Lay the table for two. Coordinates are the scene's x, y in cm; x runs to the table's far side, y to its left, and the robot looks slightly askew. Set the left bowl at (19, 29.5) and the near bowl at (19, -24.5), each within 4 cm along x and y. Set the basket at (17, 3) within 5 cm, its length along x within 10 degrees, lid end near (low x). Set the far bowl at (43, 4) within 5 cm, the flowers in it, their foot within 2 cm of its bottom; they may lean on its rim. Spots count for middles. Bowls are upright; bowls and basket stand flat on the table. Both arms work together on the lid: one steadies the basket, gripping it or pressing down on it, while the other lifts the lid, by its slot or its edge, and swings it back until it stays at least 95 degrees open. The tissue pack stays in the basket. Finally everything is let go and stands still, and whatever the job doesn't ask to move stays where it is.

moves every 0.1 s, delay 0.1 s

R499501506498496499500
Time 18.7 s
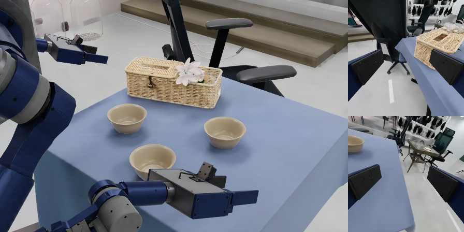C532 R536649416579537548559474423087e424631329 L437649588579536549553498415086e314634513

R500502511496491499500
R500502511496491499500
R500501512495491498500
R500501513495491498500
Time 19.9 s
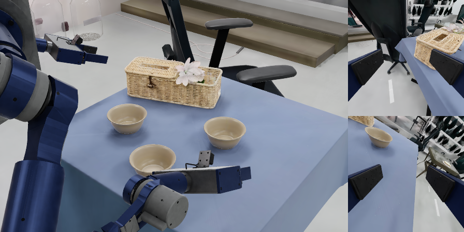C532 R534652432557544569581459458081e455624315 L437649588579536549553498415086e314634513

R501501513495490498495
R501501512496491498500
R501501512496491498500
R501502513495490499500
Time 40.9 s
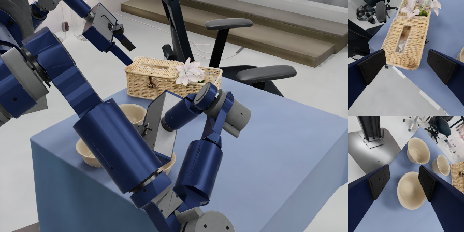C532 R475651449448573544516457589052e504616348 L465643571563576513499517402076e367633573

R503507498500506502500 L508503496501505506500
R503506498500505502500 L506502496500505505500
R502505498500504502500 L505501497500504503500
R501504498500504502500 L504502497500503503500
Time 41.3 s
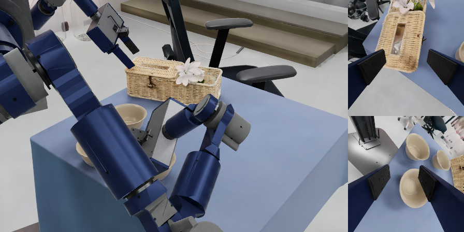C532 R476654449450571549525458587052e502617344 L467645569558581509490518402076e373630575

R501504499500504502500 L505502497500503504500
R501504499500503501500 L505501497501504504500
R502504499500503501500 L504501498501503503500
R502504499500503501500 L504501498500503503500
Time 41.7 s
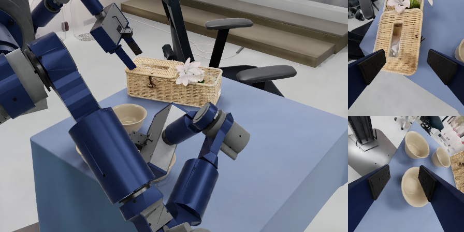C532 R477656448451570552531458586052e500617340 L469646568553584507484518403076e377627577

R501503499500503501500 L504501498500503503500
R501503499500503502500 L504501498500503503500
R501503499500503502500 L503501498500502503500
R501503499500503501500 L503501498501502502500
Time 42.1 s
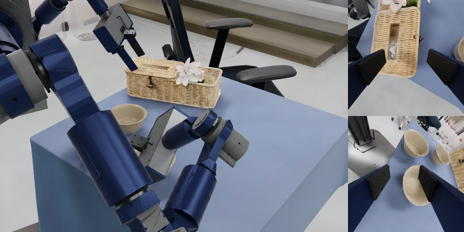C532 R477657448452569554535459584052e499617338 L471647567549587504480517403076e381625578

R501504499500503501500 L503501498501503502500
R502504499500503501500 L503502498500503503500
R502503499500503501500 L504502498500503503500
R501503499500503501500 L504501498500503503500
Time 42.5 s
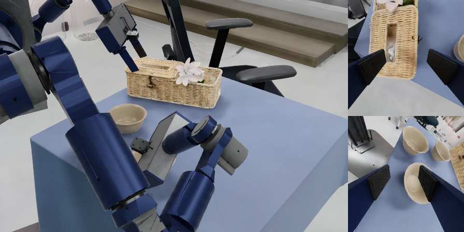C532 R478658448453568556539459583052e497617336 L472648566547588503475516404076e383624578

R501503499 L503500498500502502500
hold
hold
hold
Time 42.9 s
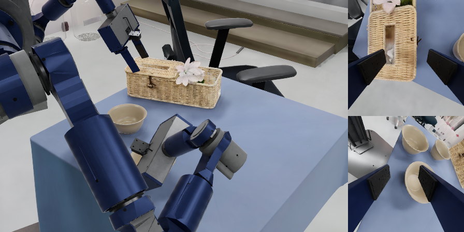C532 R478659447454568557541460582052e496618335 L473648566545590502473516405076e385623578

hold
R500504502500501501500 L503506500
R501509504 L505511500
R501510504 L506511500
R501509504 L505511500
R501509504 L505510500
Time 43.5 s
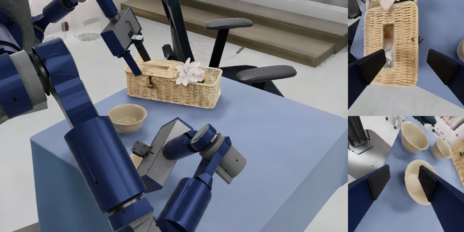C532 R479663449454568557542460581052e495619337 L475652566544590502473516405076e385623577

R501508503 L504509500
R501507503 L504508499
R501507503 L504508499
R500504502 L503505500
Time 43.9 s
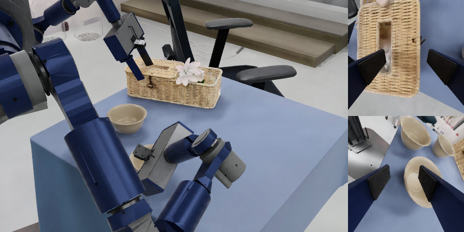C532 R479666451454568557542460581052e494621338 L477656566544590502473516405076e385624576

R500504501 L502505500500501501500
R500505502 L502505500
R500504502 L502505500
R499504502 L502505500
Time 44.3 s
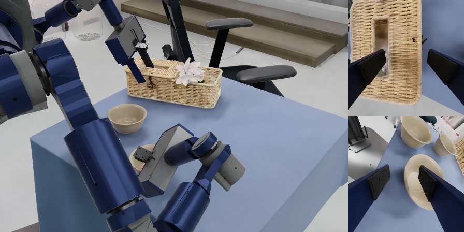C532 R479667451454567557542460581052e494622339 L478658566543590502472516405076e385625576

R500504502 L502504500
R500504502 L502504500
R500504502 L502504500
R500503502 L502504500
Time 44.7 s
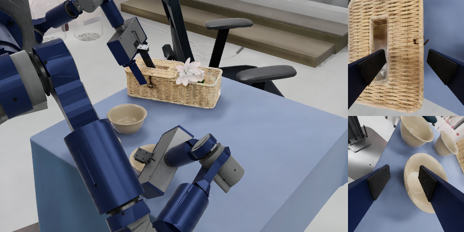C532 R479669452454567557542460581052e493623340 L479659566544590502472516405076e385625576

R500503502 L502504500
R499504501 L502504500
R499504501 L502504500
R500504502 L502505500
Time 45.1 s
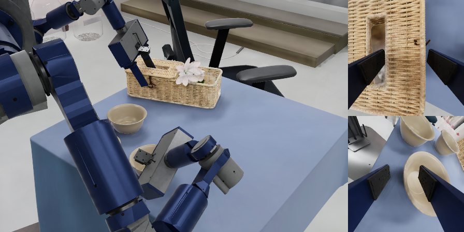C532 R479670453454567557542460581052e493624340 L480661566544590502472516405076e385625575

R500503502 L502504500
R500502501 L502503500
R500501501500500500460 L501502500500500500460
R500501500500500500460 L500500500500500500460
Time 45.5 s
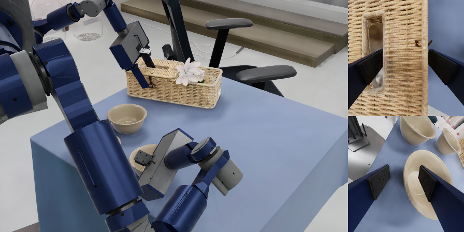C532 R479671453454567557542460581030e492624341 L480663566543590502472516405055e385626575

R500500500500500500471 L500500500500500500460
R500500500500500500488 L500500500500500500460
R499500500500500500494 L500500500500500500460
R499501500500500500494
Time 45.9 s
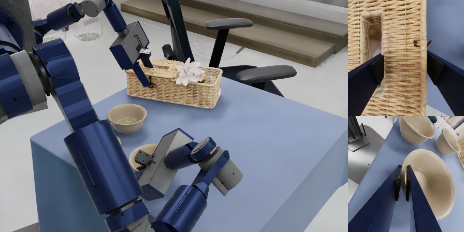C532 R479671454454567558542459581007e493624341 L480663566543590502472515405054e385625575

R500501500500500500494
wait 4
R502488500 L501492498498498501490
R504476500 L502483495496497501490
R507480501500501500494 L502488494497497500490
R510487503500502500495 L503495496499497500460
R510491503 L502499496500498500460
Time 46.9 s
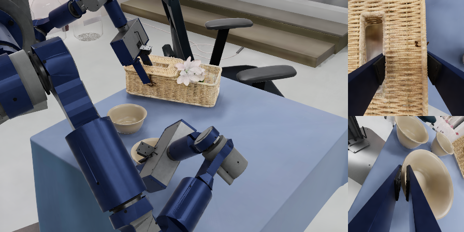C532 R482665454454568558544460581007e495622342 L480659563541591500476511404051e388625574

R510490503500502500495 L503499496500498500460
R511490503 L503500496499497500460
R510490502501502500495 L502499496
R511491503 L502499496500498500490
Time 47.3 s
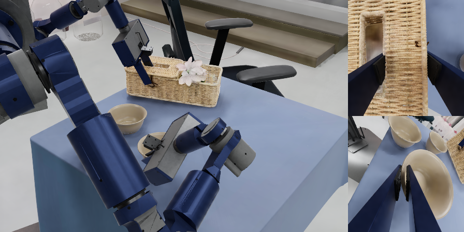C532 R486661455456568559546460579007e498621343 L481659562541591501479510403051e390625572

R512492503500502500495 L503499496500497500490
R512491503 L503499496
R511491503500502500495 L502499496500498499490
R512492503500503500495 L502500496500497499490
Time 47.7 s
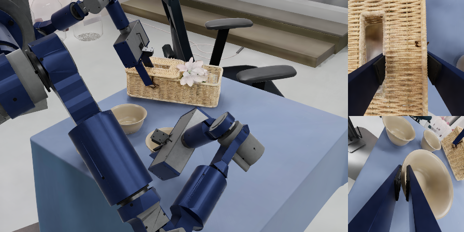C532 R490658456457568560548460579007e499620344 L482659560541591502482510402051e391625571

R512492503 L503500496
R507495502 L502499498
R506495502500501500495 L502499498500499500490
R509493503500502500495 L502499497500498500490
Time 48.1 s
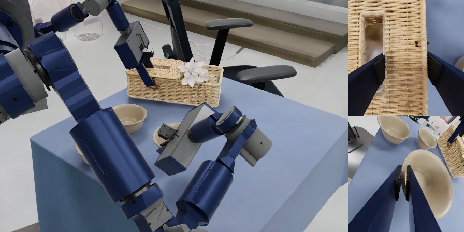C532 R494655457459568561550461578007e501619345 L482659559541591503485510402050e392626569

R511491503501502500495 L503499497
R512491503501502500495 L503499496500498500490
R512492503500502500495 L503499496
R512491503500502500495 L503499496500498500490
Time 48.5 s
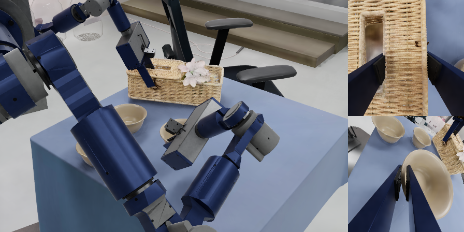C532 R499652458461568562552460576007e503618346 L483659557541591504488510401050e393626568

R506495502 L502499499
R506495502500501500495 L502500498
R510493502500502500495 L503500497500499499490
R512492503500502499495 L503499497500498499490
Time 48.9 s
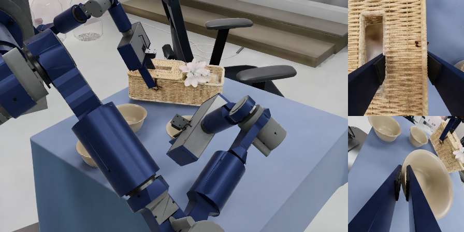C532 R503649459462568563554460574007e504617348 L484660556541591505489510401050e394626566

R512491503500502500495 L503499497
R511491503500502500495 L503499497499498500490
R511492503500502500495 L504499496
R507495502 L503499497
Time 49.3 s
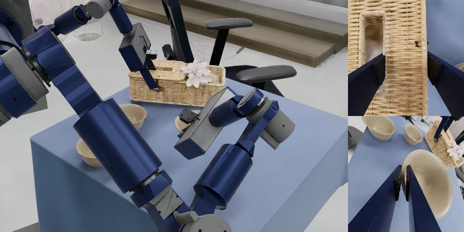C532 R508646460464568564556461573007e506615349 L485659555541591505492509401050e395626565

R507495502501501500495 L504499497
R510493503501502500495 L506500495500498500490
R512492503500502500495 L507500494
R512492503500502500495 L507499494
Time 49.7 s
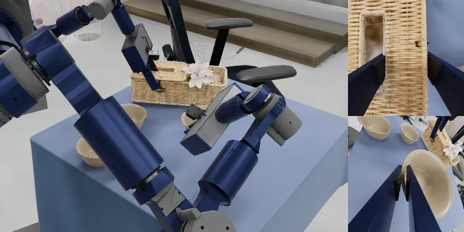C532 R512644461466568565558460572007e508614351 L487660553540591506494509401050e397626563

R512492503500502500495 L507499494500499500490
R511492503500502500495 L507499494
R511492503500502499495 L507499494500498499490
R511493503500502499495 L506499495
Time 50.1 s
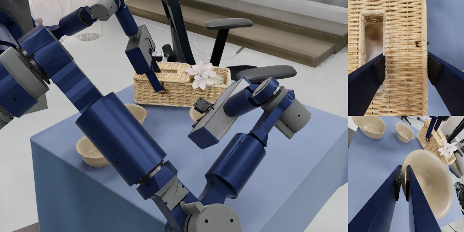C532 R517640462468568566560460570007e509613353 L490660550540591507496509401050e400625561

R511495503500503500495 L508499493
R510497503500503500495 L511499492499500500490
R510498503501503500495 L513499491
R510497503501503500495 L513499491
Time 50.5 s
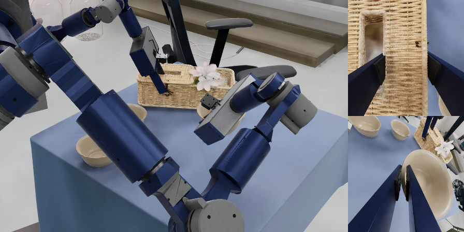C532 R520639463470568567562460568007e510612354 L493660548540591506496508400050e403624559

R510497502500503500495 L512499492
R510498502 L512498492
R510498503500502500495 L511498492499499500490
R509501503500503500495 L511499492
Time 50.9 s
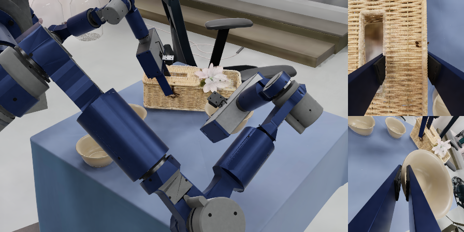C532 R525639464473568568565461565007e511611355 L498660544540591506497508400050e406622556

R509503502500504500495 L512499492
R509504502500504500495 L513498492499501499490
R509504502500504500495 L513498492
R509504503500504500495 L512499491
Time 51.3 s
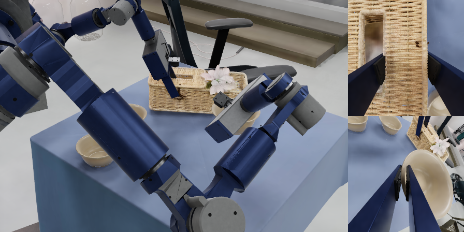C532 R529640465477568569568460562007e511612355 L503660541540591504496506400050e410620553

R509504503500503500495 L512499492
R508503502501503500495 L511499493500501500490
R508504502501503500495 L511498492
R507507502500504500495 L511498490499500500490
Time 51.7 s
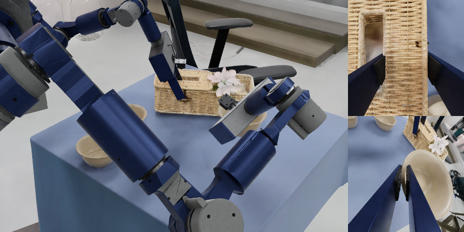C532 R533642466481568571572460557007e510613356 L508660537540592504496506400050e414617550

R507507502500504500495 L511499490
R507507502500503500495 L511499491499499499490
R508507502500504500495 L511499491
R508507502500504500495 L511499490
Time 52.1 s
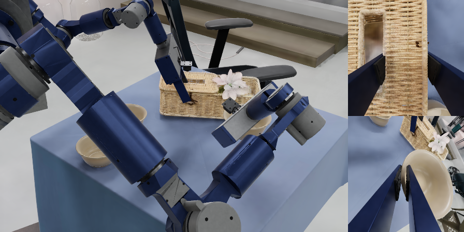C532 R536645467485568572575460553007e509614356 L512660533540592503497505400050e417614547

R507507502500504500495 L512498490500499500490
R506506502500503500495 L510498491
R506506502500503500495 L508498490499498499490
R507507502500504500495 L508499488499496499490
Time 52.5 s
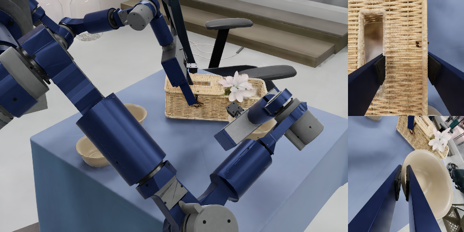C532 R539648468489568572577460549007e508615356 L516660529540592503499504400050e420612543

R508507502500504500495 L508499487500495500490
R508506502500504500495 L507498488500496500490
R507507502500504500495 L508498487499496499490
R506506501 L507499489499496499490
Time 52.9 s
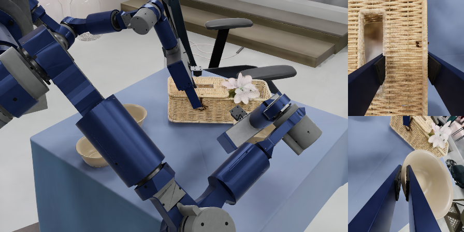C532 R542651469493568573580460545007e507617356 L519660524540592505506503400049e422609538

R507506501501503500495 L504498489500495500490
R508507502501504500495 L502498487500493500490
R507508502500504500495 L502499485500492499490
R506506502500503500495 L502499488500493499490
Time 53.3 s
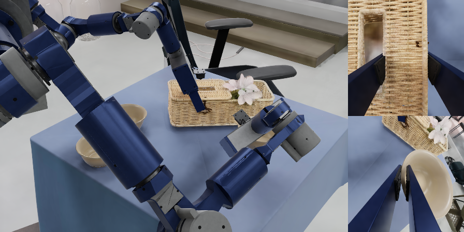C532 R545654469497568573582460540007e506618357 L520660519539592509516503401049e424607533

R507506502500503500495 L500499488499493500490
R508506502500504500495 L499499487499491500490
R507506502500504500495 L499499486500491500490
R507506502500504500495 L499499487500491499490
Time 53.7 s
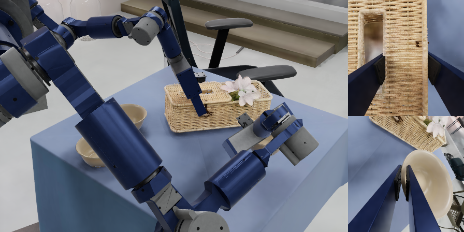C532 R548657470501568573584460536007e505619358 L519660514538592513529502404049e425606527

R507507502500503500495 L497499488500491499490
R507507502500503500495 L495499487500490500490
R506506502500504500495 L496499487500490500490
R507506502500504500495 L495499488500490499490
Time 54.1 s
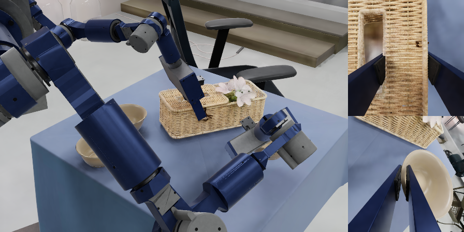C532 R551660471505568573586461531007e504621359 L518660508535592519543502410049e426604520

R507507502500503500495 L494499488500490499490
R507507502500503500495 L494499488500490500490
R506506502501503500495 L494499490500490500490e499494481
R505506502501503500495 L495498490500491500490e498495482
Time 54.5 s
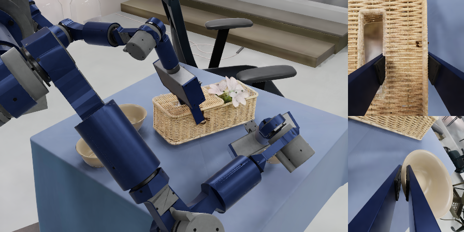C532 R554663471508568573588461527007e503622360 L515660504533591524557502418049e426602514

R504506501 L495499490500492500490
R504505501500502500495 L496499492500493499490
R503505501 L496499493500494499490
R502505501 L496499493500494500490
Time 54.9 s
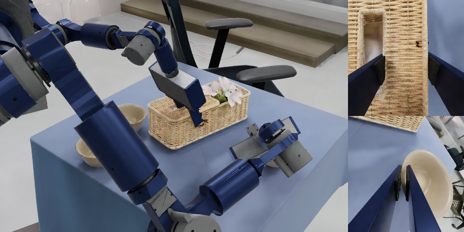C532 R556666472510568573589461525007e503623361 L513660500531591527565501424049e425600509

R501505500 L497499494500494500490
R501504500500501499495 L498499495500495499490
R501504501 L498499496500496500490
R501503501 L498499496500497500490
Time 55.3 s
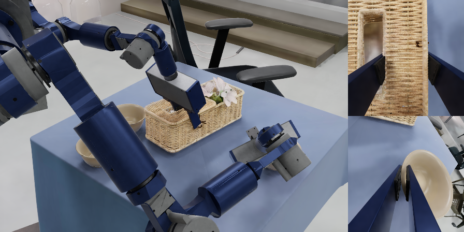C532 R557668471511568572589460524007e502623361 L512660498528591529571501429049e426597506

R501502501 L499499497500497499490
R501502500 L499502499
R500503500 L500503499
R500503500 L500504499
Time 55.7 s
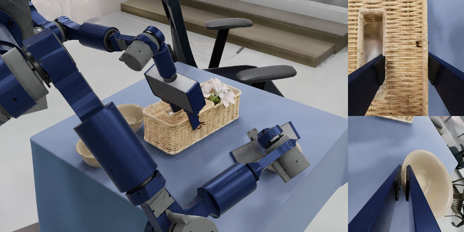C532 R557670472512568572589460524007e501624361 L511661497528591530573501431049e426597505

R500503501 L500504500500499500490
R500503501 L500504500
R500503501 L500504499
R500503500 L500504499500499500490
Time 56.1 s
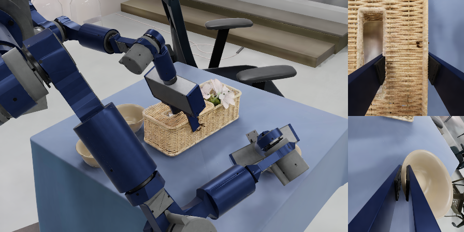C532 R557671472512568572589460524007e501624362 L511662497528591531574501432049e426596504

R500503500 L499504499
R500502500 L500503499
R500501500500501500537 L500502500500499500519
R500500500500501500537 L500501500500499500519
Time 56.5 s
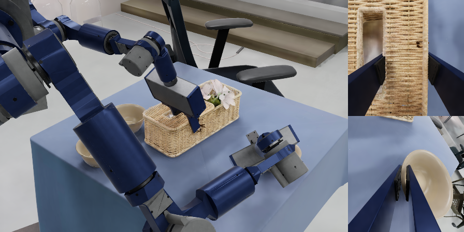C532 R557671472512568573589460523015e501625362 L511662496528591531574501432051e426596504

R500500500500500500521 L500500499499500500513
hold
hold
hold
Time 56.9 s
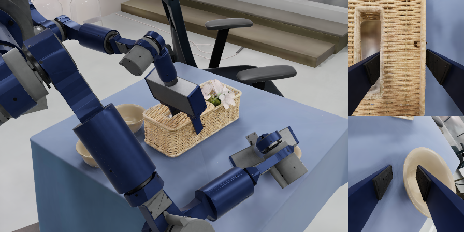C532 R557672472512568572589460523043e500625362 L512662496528591530574500433066e426596504

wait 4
R499498500 L500494500
R498495499 L500488500
R498494498 L501486500
R499495498 L501486500
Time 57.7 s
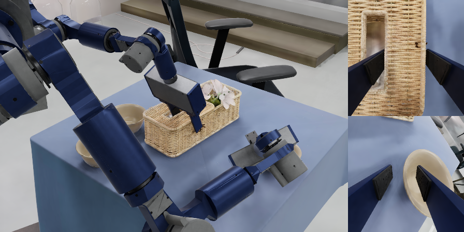C532 R556671472512568572589460523043e501625361 L511660496527591531574500433066e426595504

R499495498 L501486500
R498495498 L500486500
R495486496 L492472505499500500500
R492476493 L485459510497500500500
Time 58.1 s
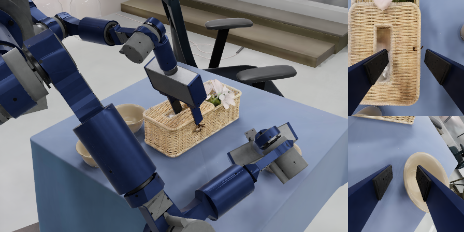C532 R555667470512568572589460523043e501624359 L510651497527592529574500433066e426595505

R495482494 L486472510497500500493
R498492497 L489489508498500501493
R498495499 L489493506498501501500e500507511
R498496498 L490492506498501501500e500507511
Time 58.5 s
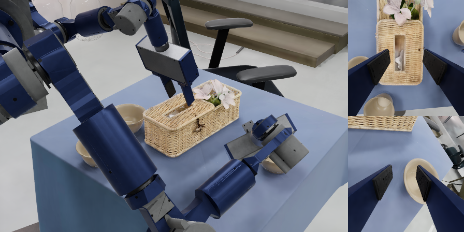C532 R553662469512568572589460523043e502623357 L505642500527593526574497432060e426598507

R498495498 L491493507498500501500
R498495498 L490493507498500501500
R499495498 L490493506497501501500
R499495498 L491493506
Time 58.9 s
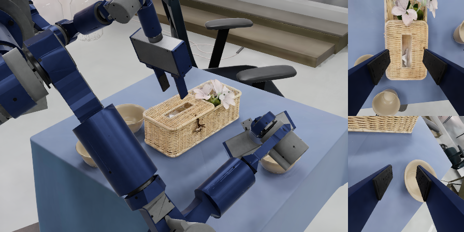C532 R552660468512568572589460523043e502622356 L501638503526594522573496432060e425601510

R499497499 L490494506498500501500
L490493506
L490493506498501501500
L490493507497501501500
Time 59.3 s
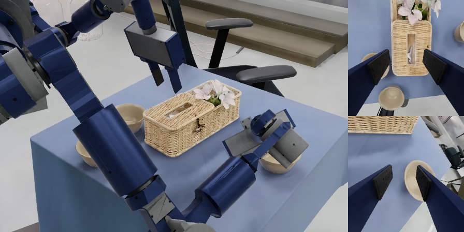C532 R552659468512568572589460523043e502622355 L496635505525595519572495431060e424603512

L491493506
L490493506498500500500
L493495505
L492496505498501501494
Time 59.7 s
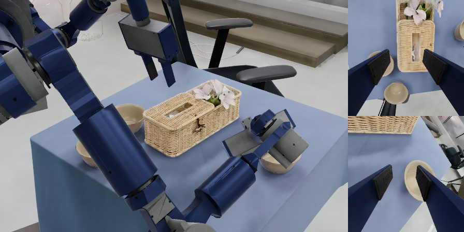C532 R552659468512568572589460523043e502622355 L492633508525595517572493431060e424605514

L489496506497501502494
L489497507496501502500
L489497507496501501500
L490497506497501501500
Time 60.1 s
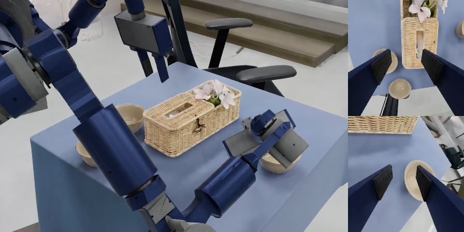C532 R552659468512568572589460523043e502622355 L489631510523597512571491430054e423606515

L490500506496501501500
L489503507495501502500
L488504508495501502500
L488504507495501502500
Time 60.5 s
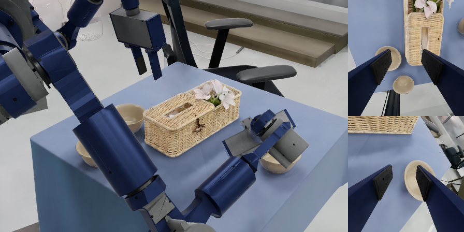C532 R552659468512568572589460523043e502622355 L483631513521598504570488430054e422609517

L490504506496501502500
L492506505495501501500
L491508505495501501500
L490509506495501502500
